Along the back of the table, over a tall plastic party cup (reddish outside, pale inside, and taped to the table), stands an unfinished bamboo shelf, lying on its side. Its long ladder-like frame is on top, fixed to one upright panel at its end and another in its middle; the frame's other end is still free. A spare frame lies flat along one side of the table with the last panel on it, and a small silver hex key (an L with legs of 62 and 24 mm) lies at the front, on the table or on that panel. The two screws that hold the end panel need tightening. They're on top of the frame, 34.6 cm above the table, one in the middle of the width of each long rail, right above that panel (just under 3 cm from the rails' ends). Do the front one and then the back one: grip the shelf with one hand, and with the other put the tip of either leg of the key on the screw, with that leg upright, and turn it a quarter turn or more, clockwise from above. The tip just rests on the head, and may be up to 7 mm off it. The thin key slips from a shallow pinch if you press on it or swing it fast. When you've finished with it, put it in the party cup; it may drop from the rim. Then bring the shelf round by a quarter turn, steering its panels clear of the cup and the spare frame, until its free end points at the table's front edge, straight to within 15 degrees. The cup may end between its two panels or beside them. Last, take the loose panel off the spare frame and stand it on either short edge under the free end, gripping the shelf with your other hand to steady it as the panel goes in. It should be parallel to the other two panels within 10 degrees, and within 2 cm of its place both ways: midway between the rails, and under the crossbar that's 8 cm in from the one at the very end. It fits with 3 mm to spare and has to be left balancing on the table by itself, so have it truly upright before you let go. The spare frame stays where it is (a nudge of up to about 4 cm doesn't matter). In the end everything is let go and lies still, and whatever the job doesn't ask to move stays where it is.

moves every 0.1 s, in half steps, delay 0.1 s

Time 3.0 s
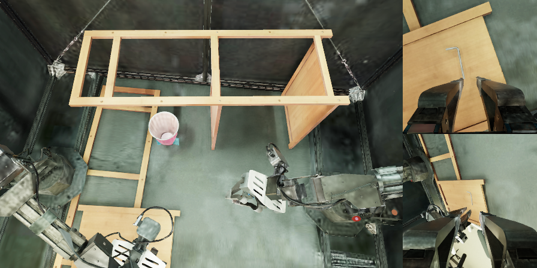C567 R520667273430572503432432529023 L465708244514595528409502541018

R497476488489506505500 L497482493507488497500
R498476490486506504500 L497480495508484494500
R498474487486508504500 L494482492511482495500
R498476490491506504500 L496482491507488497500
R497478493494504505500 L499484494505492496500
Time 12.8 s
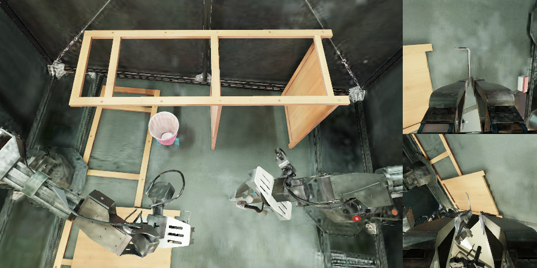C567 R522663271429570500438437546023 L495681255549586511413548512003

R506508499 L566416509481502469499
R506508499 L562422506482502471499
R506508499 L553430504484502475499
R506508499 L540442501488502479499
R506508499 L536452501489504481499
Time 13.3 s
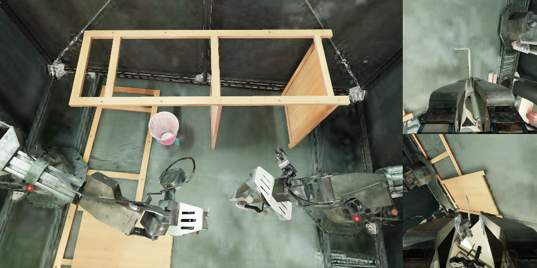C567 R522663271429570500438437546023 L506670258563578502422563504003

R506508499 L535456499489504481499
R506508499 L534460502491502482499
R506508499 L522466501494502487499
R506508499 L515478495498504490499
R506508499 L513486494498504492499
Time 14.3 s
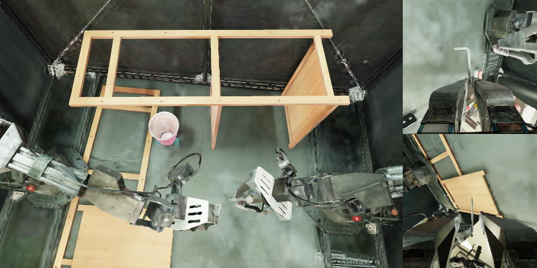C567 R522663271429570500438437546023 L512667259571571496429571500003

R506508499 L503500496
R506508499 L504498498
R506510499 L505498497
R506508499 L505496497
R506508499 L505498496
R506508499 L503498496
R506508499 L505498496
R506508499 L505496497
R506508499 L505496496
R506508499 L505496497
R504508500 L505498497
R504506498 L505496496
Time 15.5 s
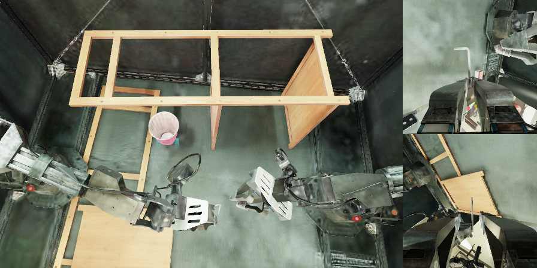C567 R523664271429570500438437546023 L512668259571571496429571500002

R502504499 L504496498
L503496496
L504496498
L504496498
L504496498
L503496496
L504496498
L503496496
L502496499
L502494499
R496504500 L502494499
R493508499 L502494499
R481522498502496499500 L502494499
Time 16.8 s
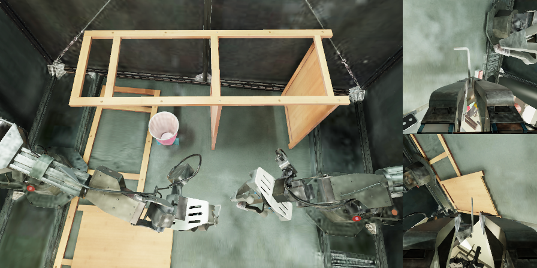C567 R523664270429570500438437546023 L513668259571570496430571500002

R474532497501494497500 L502496499
R479524499 L502496499
R482524504 L502496499
R482524504 L502496499
R480522505501498497500 L502496499
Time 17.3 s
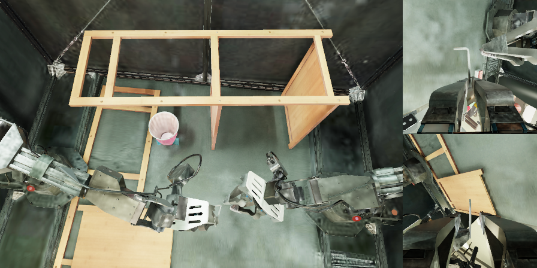C567 R519668269429571498436437544023 L513668259571570496430571501002

R486518504 L502496499
R487514506 L502496499
R485510505
R485512505
R485510505
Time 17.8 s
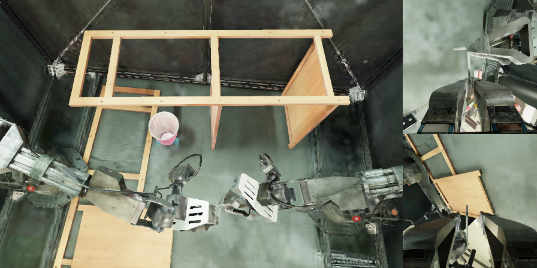C567 R516673268430572497434438543023 L513667259571570496430571501002

R487506506
R487504506
R490502507
R493498508
R494496507
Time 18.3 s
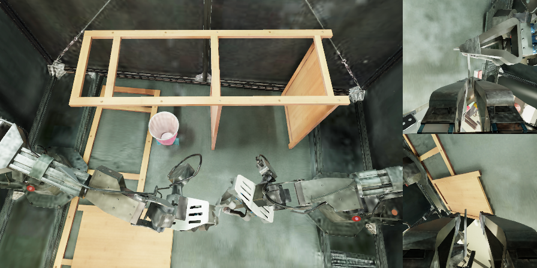C567 R515674268431572497434438543023 L513667259571570496430571501002

R494496507
R494496507
R494496507
R494496507
R494496507
R494496507
R494496505
R495494504
R495494503
R496494502
R496496502
R496496502
R496496502
R496494502
R496494502
R496496502
R496496502
R496496502
R496492502
R496494502
R496496502
R498496501
R498496501501500502477
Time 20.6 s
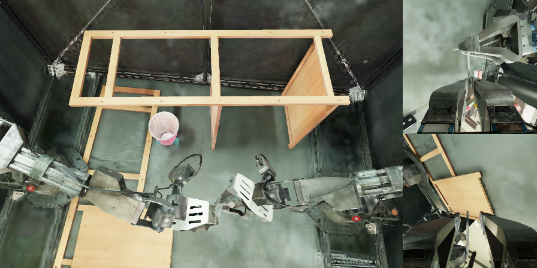C567 R514674269431572497434438544023 L513667259571570496430571501002

R496496502501500502477
R496496502500500500490
R498496501
hold
hold
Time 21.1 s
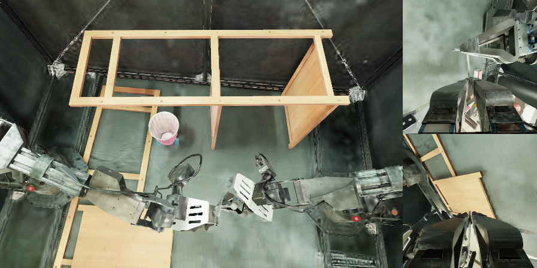C567 R514674269430572497434438543004 L513667259571570496430571501001

hold
R498496501
hold
R498496501
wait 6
L500500500500500500520
L500500500500500500520
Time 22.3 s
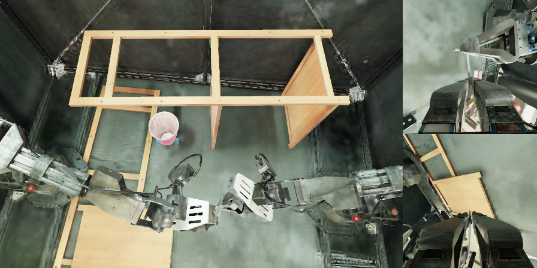C567 R514674269431572497434438543004 L513667259571570496430571501001

L499500503500500500514
R501504497
R501504497
R501504497
R501504497
R501504497 L494494501
R501504497 L489488501
R503502496 L477474507503500501500
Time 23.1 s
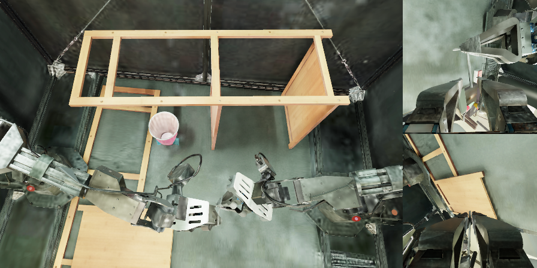C567 R514673270430571498435438543004 L513667259571570496430571501020

R504502498 L467458514505502502500
R506490504503496496497 L464440526511506504531
R508478507506492495497 L465434534516508506531
R508474507505492496497 L476438533512504503518
R514450520509488491497 L481424558518508505500
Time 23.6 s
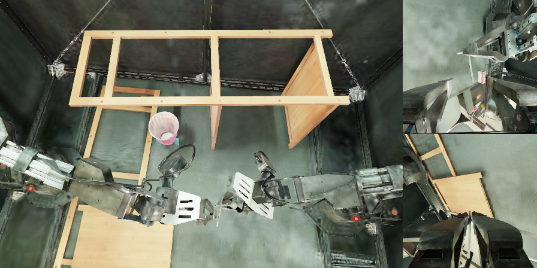C567 R514672270432573497432438539004 L507659263568573499427568509049

R518428529514480487497 L481410577527512510500
R521404545516476483497 L483398599529516511500
R524396555517474481497 L483400605527520511500
R522392565517474481497 L482404608525522510500
R521396568519472480497 L481408611525524510500
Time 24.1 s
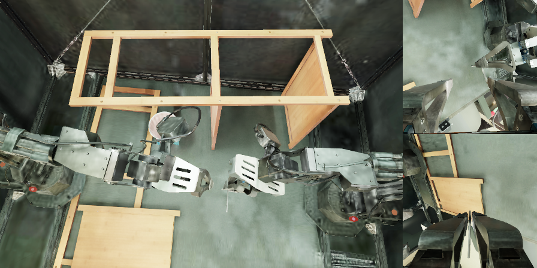C567 R518655279441581496420443517004 L503643281562578507425556534050

R517416565516476482497 L483422599519522507500
R514432558513480485497 L487440586514520507500
R512440554511482486497 L489452576513520505500
R509460533506488490497 L495470551508514503500
R509464538506488490497 L496476553508514503500
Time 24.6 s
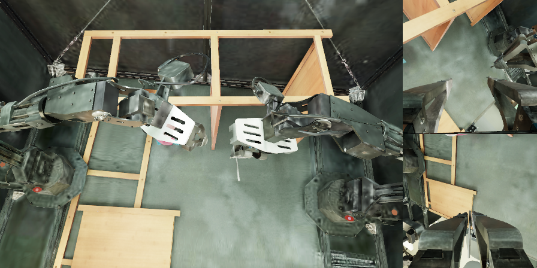C567 R521637293452588498412452496004 L500628301559581509430545554050

R509458547510484489497 L496474562511518504500
R510452559512482488497 L492470577512520503500
R510466544507490492497 L494480558507512501500
R511470546508488489497 L496482557507514501500
R510468555510484489497 L496482562510520502500
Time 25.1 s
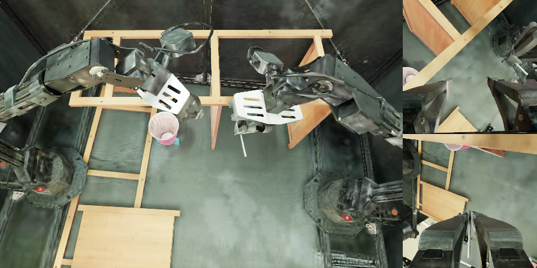C567 R522629304459591501410460483004 L498623314558581508437538567050

R514464567514482487497 L494480580512522501500
R511476548509490491497 L497486559507512501500
R513482547508488489497 L496490557506514499500
R514482558510482489497 L496492562511522499500
R516482572514482487497 L493490579513524498500
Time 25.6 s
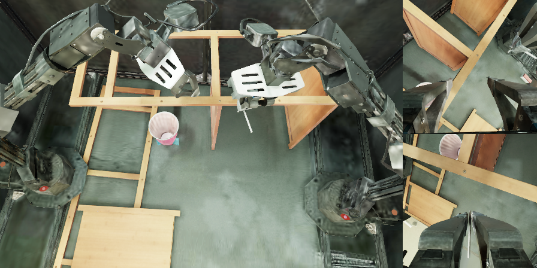C567 R524623316467594504410469468004 L497620327557582506448531580050

R521490577514484487497 L491492588512522497500
R522498574514482487497 L494496585512524497500
R522504574514482487497 L495498582512524497500
R520508566512484488497 L494502580514522496500
R519512555510486489497 L492506581514522496500
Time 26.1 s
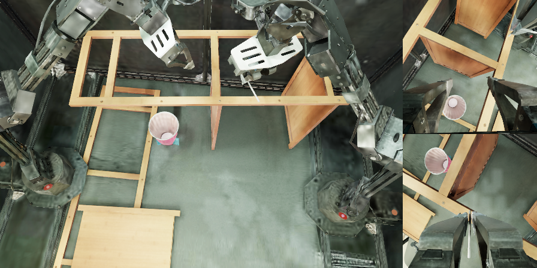C567 R527623333476596511414483452003 L495620346559581504465521591050

R518512547509488491497 L494508580514524496500
R515508537508492494497 L494512580514522496500
R512506525505494497497 L494514580514522493500
R508504516504494498497 L495514573513520494500
R506504508 L496506553508514494500
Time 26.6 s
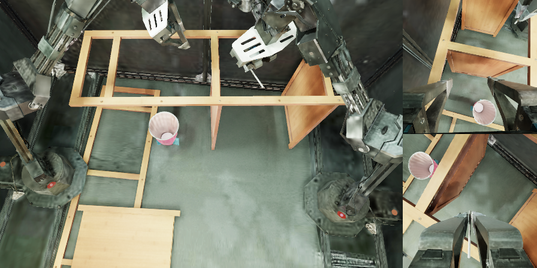C567 R530626343480597515417492444003 L494623363561580503483510598050

R505502502 L497506541506512495500
R505502497 L499504536506512495500
R505502496 L498504534506510495500
R505500496 L497504530505508496500
R505500496 L498500523505506496500
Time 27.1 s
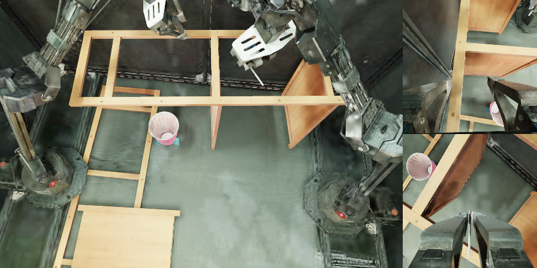C567 R530626344480597516418492443003 L493626373562578502493503600050

R505500496 L498498519503506496500
R505500496 L499498516503504496500
R505500496 L498498514503504496500
R506500495 L499498516503504496500
R505500496 L499496516503504496500
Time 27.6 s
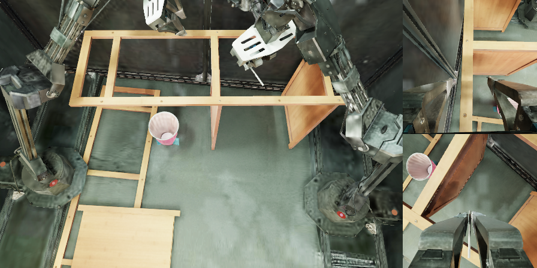C567 R530627344481597515418493443003 L493628377562578502497500600050

R505498497 L497496512
R503494496 L498492505
R503494496 L498492501
R505494496 L499492498
R503494496 L499494498
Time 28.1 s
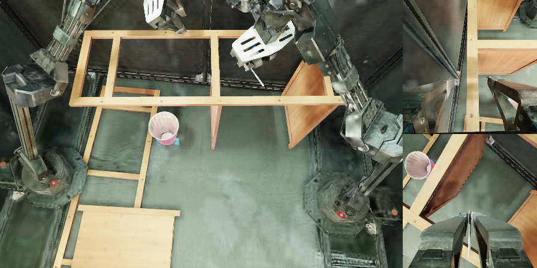C567 R530627344481597515418493444003 L493628379563578502499499600050

R503494496 L500492500
R503494496 L499492498
R503494496 L499494498
R503494496 L499492498
R503494496 L499492498
R503494496 L499492498
R503494496 L499492498
R503494496 L499492498
R503494496 L498492501
R503494496 L498494501
R503494496 L499494498
R503494496 L500494500
R503494496 L497496499
R513494494 L498500496
R524494491499500498497 L501506497
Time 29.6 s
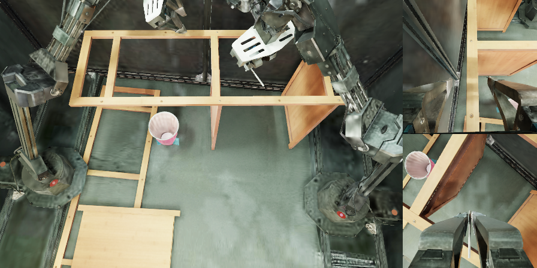C567 R530627344482597515418493444003 L493628379563578501499500600050

R551490482498500496497 L499516494
R571488477497500495497 L498520490
R585486473496500495497 L499520489499502498500
R587490472495500494497 L502518490
R584492471495500494497 L504518489
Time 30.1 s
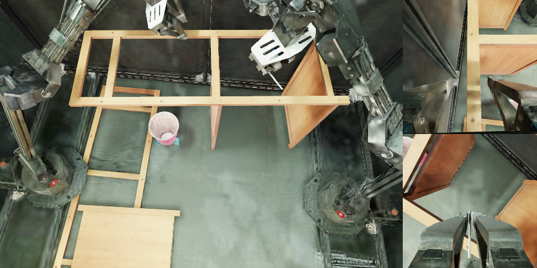C567 R542627341486598512418495443003 L493634379563578500499500600050

R581494471494498492497 L504512489
R583496470492498493497 L506510488
R583496470492500493497 L506508488
R581496471492500493497 L505502487
R581498471492500493497 L505500487
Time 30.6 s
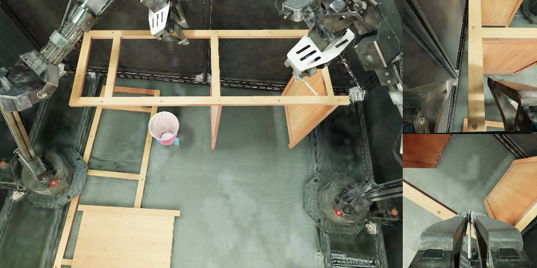C567 R561626335492599508418498443003 L494639380563578500498501600050

R581498471492500493497 L505496487
R577500475494500492497 L503494488
R564502476494500492497 L502490486
R552504480495500494497 L502488486
R541506485494500496497 L501488488
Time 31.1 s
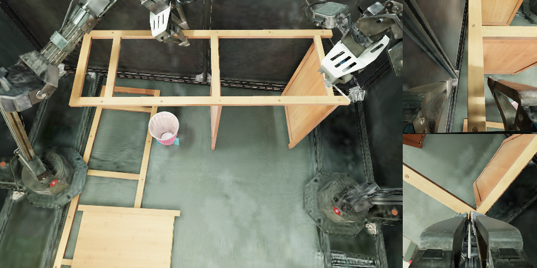C567 R577625330497600504418500442003 L494640380563578500499501600050

R524506491 L503492488
R521506492496500495497 L501496493
R518508491 L501498497
R518508491
R519508493
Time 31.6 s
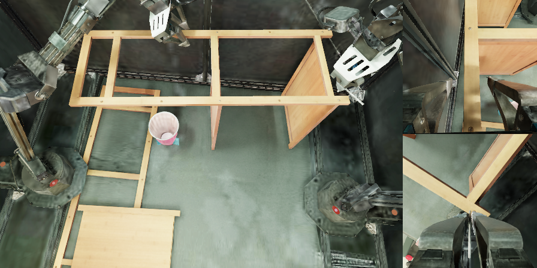C567 R583625328499600502419501442003 L494639378563577500499500600050

R517508494496500497497 L501498497
R512512497 L501498497
R507516497 L501498497
R503514496
R501512497
